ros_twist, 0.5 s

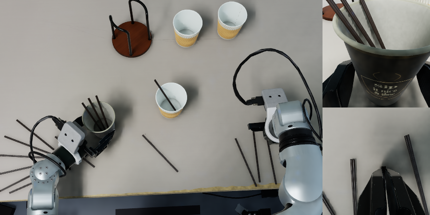R 314 -267 13, 11 0 -99, 10 -99 1, 3. L 328 124 41, 74 -63 -26, -65 -76 1, 61. Camera 65 -18 939, 32 0 -95, 1 -100 0

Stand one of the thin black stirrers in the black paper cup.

right_twist: {linear: {x: 0.001, y: -0.001, z: 0.076}, angular: {x: 0.00, y: -0.02, z: 0.01}}
right_gripper: {position: 0.000}
left_twist: {linear: {x: 0.000, y: 0.000, z: 0.000}, angular: {x: 0.00, y: 0.00, z: 0.00}}
left_gripper: {position: 0.058}
